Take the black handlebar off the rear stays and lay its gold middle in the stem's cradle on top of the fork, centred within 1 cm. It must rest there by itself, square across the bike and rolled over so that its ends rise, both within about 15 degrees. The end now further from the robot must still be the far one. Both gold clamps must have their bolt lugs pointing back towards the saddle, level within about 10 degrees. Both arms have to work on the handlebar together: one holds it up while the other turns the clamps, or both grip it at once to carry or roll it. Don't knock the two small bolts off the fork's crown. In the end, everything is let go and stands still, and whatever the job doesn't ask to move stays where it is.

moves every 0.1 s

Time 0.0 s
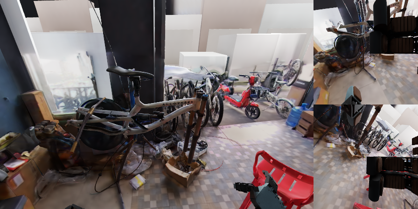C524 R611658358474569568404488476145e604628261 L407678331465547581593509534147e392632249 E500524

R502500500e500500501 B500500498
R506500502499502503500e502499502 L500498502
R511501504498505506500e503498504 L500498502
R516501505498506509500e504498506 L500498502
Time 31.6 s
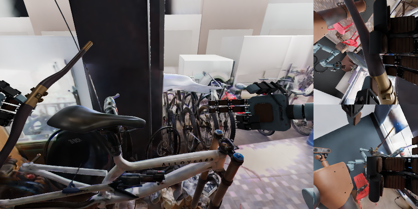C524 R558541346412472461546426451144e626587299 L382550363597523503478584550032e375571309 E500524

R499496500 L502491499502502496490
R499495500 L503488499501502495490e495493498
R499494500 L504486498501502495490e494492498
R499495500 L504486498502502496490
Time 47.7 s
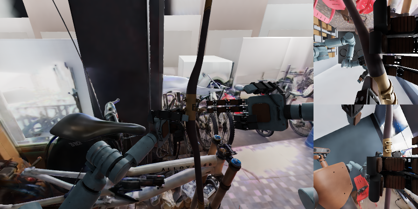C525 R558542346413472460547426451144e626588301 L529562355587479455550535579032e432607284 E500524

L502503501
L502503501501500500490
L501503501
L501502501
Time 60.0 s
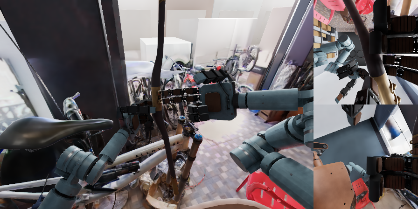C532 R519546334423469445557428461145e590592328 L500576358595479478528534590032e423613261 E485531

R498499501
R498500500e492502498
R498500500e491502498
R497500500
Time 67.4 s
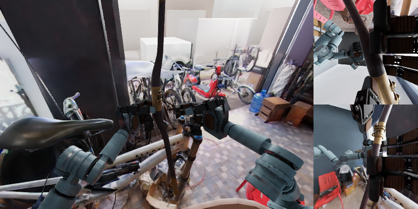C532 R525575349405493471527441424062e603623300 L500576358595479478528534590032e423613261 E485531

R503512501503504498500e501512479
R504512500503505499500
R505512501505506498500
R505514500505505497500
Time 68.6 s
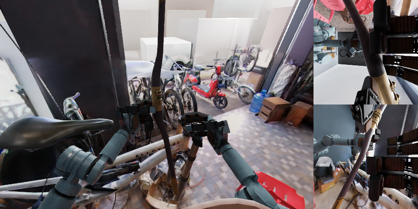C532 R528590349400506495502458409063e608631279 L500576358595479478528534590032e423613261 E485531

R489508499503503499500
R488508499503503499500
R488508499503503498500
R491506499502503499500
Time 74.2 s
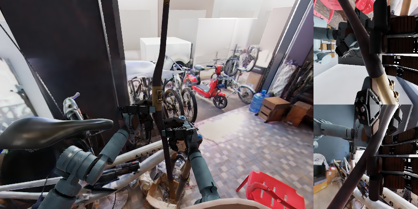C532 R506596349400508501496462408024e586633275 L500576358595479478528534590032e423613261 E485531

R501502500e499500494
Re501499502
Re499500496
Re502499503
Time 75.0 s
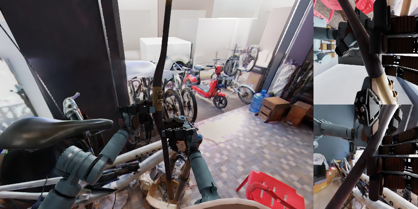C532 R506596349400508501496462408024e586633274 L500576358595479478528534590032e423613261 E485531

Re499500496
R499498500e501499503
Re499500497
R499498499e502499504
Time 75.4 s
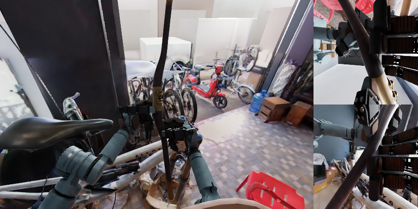C532 R506596349400508501496462408024e586633274 L500576358595479478528534590032e423613261 E485531

Re499500496
R499498500e501499503
Re499500497
R499498499e502499503
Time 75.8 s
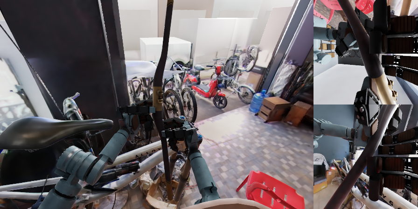C532 R506596349400508501496462408024e586633274 L500576358595479478528534590032e423613261 E485531

Re499500497
Re501499503
Re499500496
R499498500e502499504
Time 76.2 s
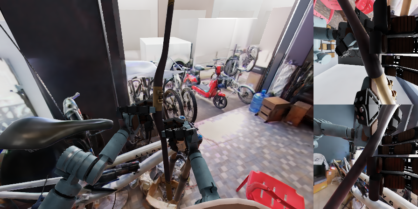C532 R506596349400508501496462408024e586633274 L500576358595479478528534590031e423613261 E485531

Re499500497
R500498500e502499503
Re499500496
Re501499503
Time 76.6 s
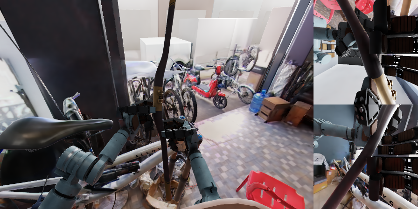C532 R506596349400508501496462408024e586633274 L500576358595479478528534590031e423613261 E485531

Re499500497
R500498501e502499504
Re499500496
Re501499503
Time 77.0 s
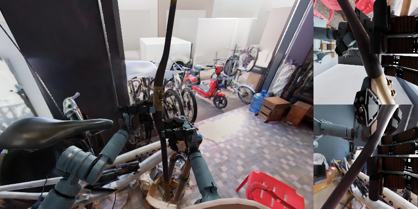C532 R506596349400508501496462408024e586633274 L500576358595479478528534590031e423613261 E485531

Re499500497
Re502499503
Re499500496
Re502499504
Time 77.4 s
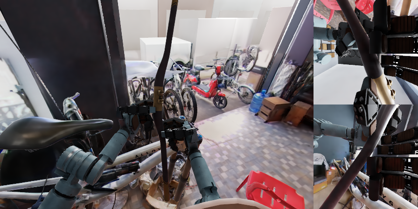C532 R506596349400508501496462408023e586633274 L500576358595479478528534590031e423613261 E485531

Re499500496
Re501499503
Re499500496
Re501499504
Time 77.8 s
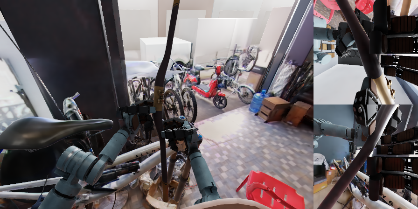C532 R506596349400508501496462408023e586633274 L500576358595479478528534590031e423613261 E485531

Re499500496
R499498500e501499503
R500501500e499500497
Re502499503
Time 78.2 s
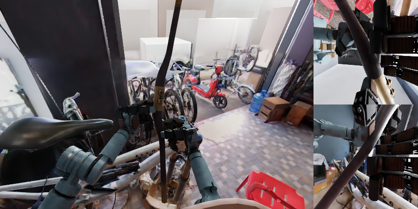C532 R505596349400508500497462407021e586633274 L500576358595479478528534590031e423613261 E485531

Re499500496
Re502499503
R501501500499500500494e500500497
R500498500501499499494e502499504
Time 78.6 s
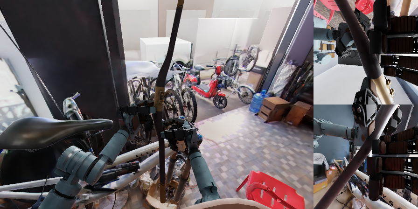C532 R506596349400508500497462407008e586633274 L500576358595479478528534590030e423613261 E485531

R501501501499500501495e499500496
R499498499e500499503
Re498500497
Re501499504
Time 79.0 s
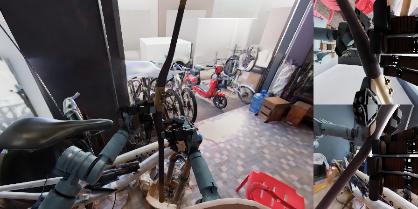C532 R506596349400508500497462408004e586633274 L500576358595479478528534590026e423613261 E485531

Re498500497
Re501499503 L500500500500499500485
Re498500496
Re501499504
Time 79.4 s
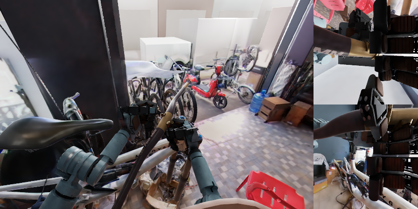C532 R506596349400508500497462408000e586633274 L501576357595479478528534590000e423613260 E485531

R500500500500500500500
R500500500500500500500
R501503500
hold
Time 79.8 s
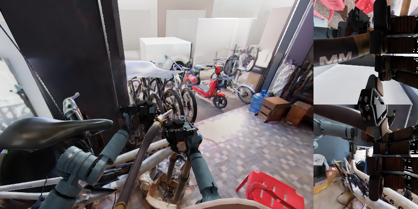C532 R506597349400508500497461408000e587633276 L500576358595479479528534590000e423613260 E485531

hold
hold
hold
hold
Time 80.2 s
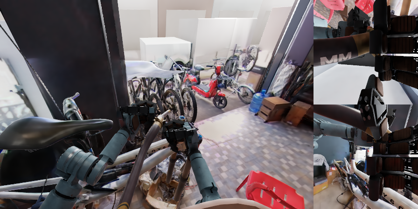C532 R506597349400508500497461408000e587633276 L500576358595479479528534590000e424613260 E486532

hold
hold
E550620
E550620
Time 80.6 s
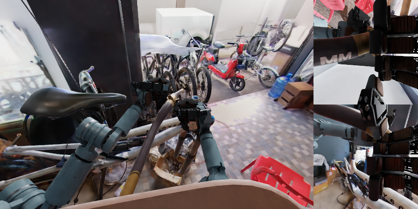C541 R519591344401508511487461409000e591627263 L514570353592479468537534586000e427608265 E492542

E519574
E501519
hold
hold
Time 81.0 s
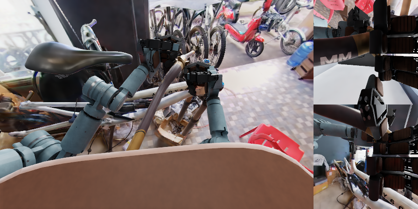C556 R523586344402508517481461410000e590622258 L519565354590479463542534584000e427603270 E495555

R499499501
R498499501
R498499501
R498500501
hold
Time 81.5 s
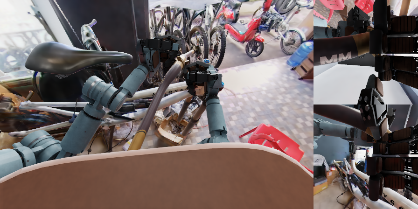C556 R523586344402508517481461410000e590622259 L519565354591479463542534584000e427603270 E495555

hold
hold
hold
L500500500500501500540
R499499500500500502500 L500500500500501500540
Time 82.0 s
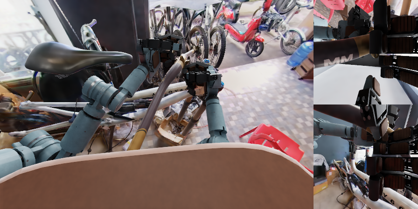C556 R523586344402507517481461410000e590622259 L519565354590478463543534584025e427603271 E495555

R498500501500500503500 L500500500500500500540
R498501501500500502500 L500499500500500500540
R499500500500500502500 L500499500500500500535
R499500500500500503500 L500499500500500500516
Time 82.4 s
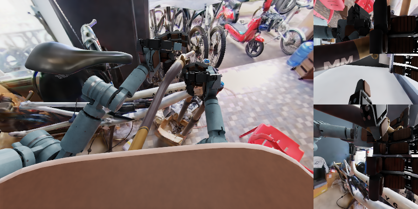C556 R522586344402504517483461410000e590622258 L519565354590479463543534584080e427603271 E495555

R499500501501500503500
R499500501501500502500
hold
hold
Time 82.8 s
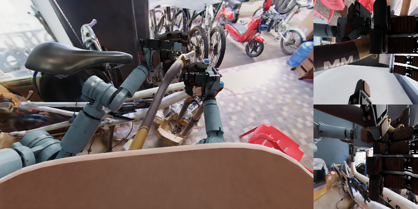C556 R521586345402501517484461409000e589622258 L519565354590479463543534584081e427603271 E495555

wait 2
R499500500500500502500
R498501501
R498501501500500501500
R498501500500500502500
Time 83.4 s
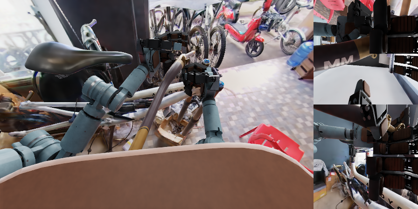C556 R521587345402499517484461409000e589622258 L519565354590479463543534584081e427603271 E495555

R498501500500500503500
R498501501
R498501501500500502500
R498501500
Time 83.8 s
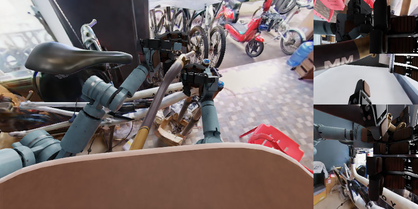C556 R520587345402496517486460409000e589622258 L519565354590479463543534584081e427603271 E495555

R498501500500500502500
R498501501500500503500
R498501501
R498501500500500502500
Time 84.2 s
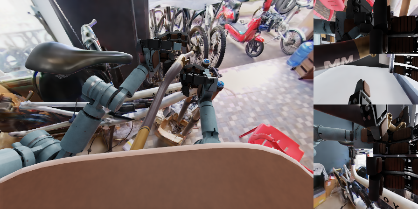C556 R520588345402492518487460409000e588622258 L519566354591479463542534584081e427603271 E495555

hold
hold
hold
hold
R499500501
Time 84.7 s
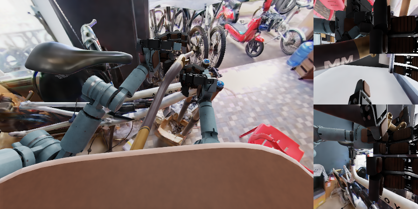C556 R520588345402492518487460409000e588622258 L519566354591479463542534584082e427603271 E495555

R498501501501500502500
R498501500
R498502501
R498501501500500502500
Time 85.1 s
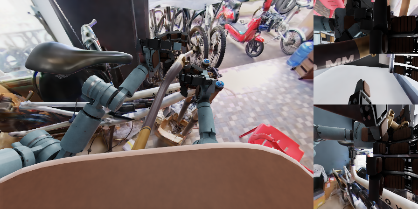C556 R519589346402490517488460409000e588622258 L519565354591479463542534584082e427602271 E495555

hold
R499501500
R499501501500500501500
R498501501
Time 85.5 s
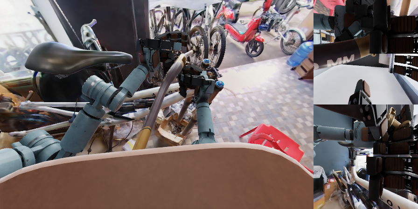C556 R518589346402489517489460409000e588622258 L519565354590479463542534584082e427602271 E495555

R498501500500500502500
hold
R499501501
R498501501500500501500
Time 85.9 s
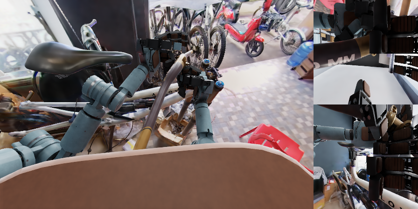C556 R517590346402487517489460409000e587622258 L519565354590479463542534584082e427602271 E495555

R498501501500500502500
hold
hold
hold
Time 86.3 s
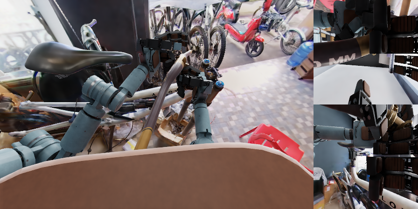C556 R517590346403486517490460409000e587622258 L519565354590479463542534584082e427602271 E495555

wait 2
R499502501 L500500501
R499504502500500501500 L501500502
R500504503 L501499503
R500503503 L501499503
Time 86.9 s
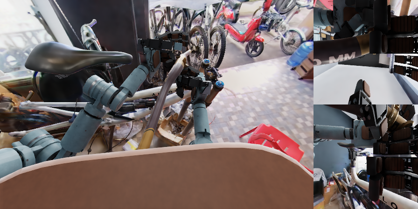C556 R517591347403484517491460409000e587622259 L519565354590479463543534584082e427602271 E495555

R500502502 L500499502
R499502502500500501500 L500500502
R499502502 L501500502
R499501502 L501500502
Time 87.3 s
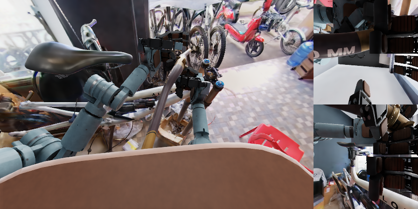C556 R516593348403484517491459409000e587622259 L520566355590479462543534584082e427601271 E495555

R500500502
R499500502 L500499502
R499501502 L500499502
R499500502500500501500 L500499502
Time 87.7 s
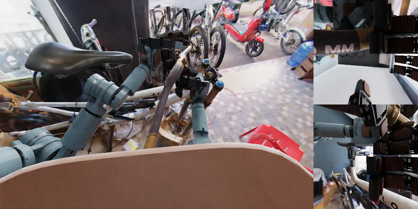C556 R516593349403483517491460409000e586622260 L520565355590479462543534584082e427601272 E495555

R499500502
R499500502 L501500501
R499500502 L501500502
R499500502 L500499502
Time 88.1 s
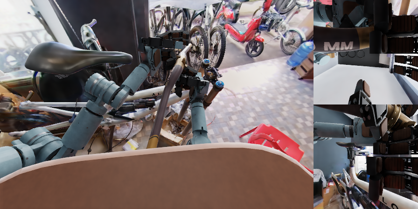C556 R515593350403483517491460409000e586622260 L520566356590479462543534584082e427601272 E495555

R498500501
R498500501500500501500 L500500501
R499500502 L500500502
R499500502 L500499502
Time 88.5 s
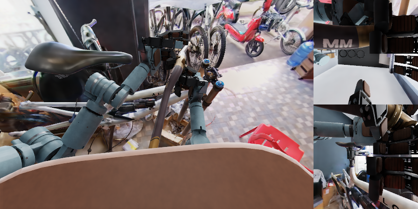C556 R515593350403482517492459409000e586621261 L520566357590479462543534584082e427600273 E495555

hold
hold
Le497497503
Le497497503
